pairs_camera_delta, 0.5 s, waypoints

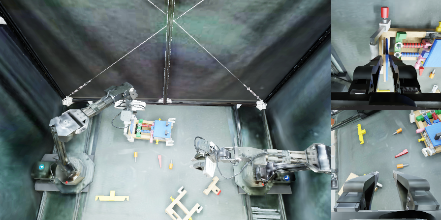R 122 239 1010, -74 29 61, 25 -72 65, 25. L -178 33 1205, -5 64 76, 100 8 -1, 11. Camera 1236, 3 -44 -90

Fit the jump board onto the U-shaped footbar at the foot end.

R: position x=+0 y=+0 z=+0 rotation rx=+0.1 ry=+0.0 rz=-0.1 grip=+1 | L: position x=+0 y=+6 z=+11 rotation rx=-1.0 ry=-0.1 rz=+0.3 grip=-11
